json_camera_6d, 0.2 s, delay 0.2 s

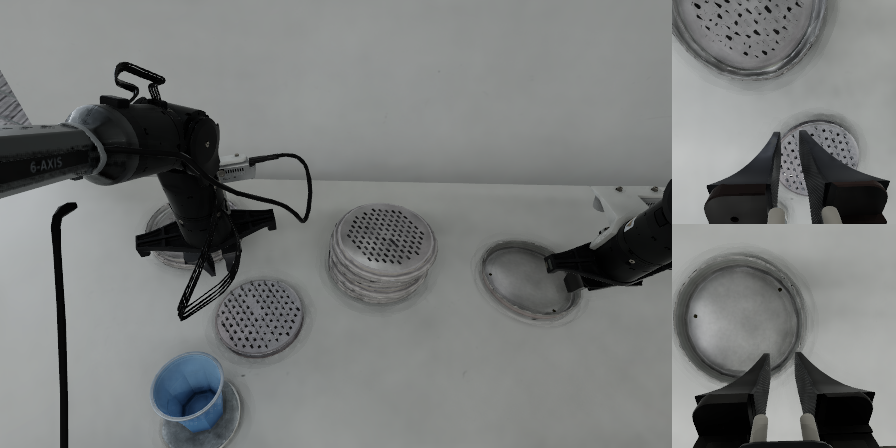R 347 81 558, -1 46 89, 100 -3 3, 25. L -158 53 541, -4 61 79, 95 -21 21, 16. Camera 496, 3 -70 -71
{"right": {"position": [0.347, 0.081, 0.558], "rotation": [-0.039, -0.885, 0.464, 0.999, -0.030, 0.026], "gripper": 0.025}, "left": {"position": [-0.158, 0.053, 0.541], "rotation": [-0.297, -0.761, 0.576, 0.954, -0.212, 0.212], "gripper": 0.016}}

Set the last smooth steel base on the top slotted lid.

{"right": {"position": [0.361, 0.058, 0.562], "rotation": [0.054, -0.900, 0.432, 0.999, 0.051, -0.020], "gripper": 0.026}, "left": {"position": [-0.174, 0.043, 0.537], "rotation": [-0.360, -0.774, 0.520, 0.930, -0.251, 0.269], "gripper": 0.016}}
